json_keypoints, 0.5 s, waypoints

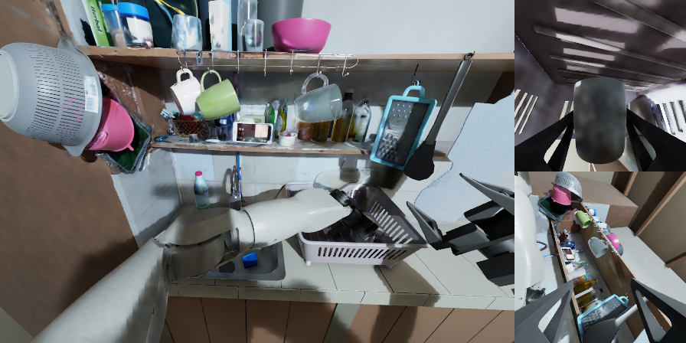R 425 -267 563, 51 69 51, -27 -44 86, 89. L 660 -337 258, 21 -68 -70, 96 30 -1, 74. Base. Camera 145 59 742, 90 0 -44, 1 -100 1
{"right": {"points": [363.6, -350.1, 501.2, 439.5, -243.1, 515.6, 410.1, -290.8, 609.5]}, "left": {"points": [634.9, -254.4, 342.1, 704.9, -322.7, 258.0, 615.0, -350.5, 258.5]}, "base": [0.0, 0.0, 0.000]}

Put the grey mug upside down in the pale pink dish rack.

{"right": {"points": [363.6, -350.0, 501.1, 439.6, -243.2, 515.6, 410.2, -291.0, 609.4]}, "left": {"points": [640.2, -257.6, 327.8, 691.1, -330.8, 243.2, 640.1, -346.7, 243.2]}, "base": [-0.2, 0.0, 0.001]}
